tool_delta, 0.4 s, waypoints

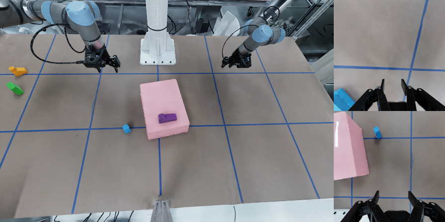R -290 616 517, 0 100 0, -100 0 -4, 87. L 453 739 700, -15 97 19, -98 -12 -16, 54. Camera 789, 4 91 42, 100 -5 0

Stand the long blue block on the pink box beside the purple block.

R500500500500500500501 L418363482500491461501
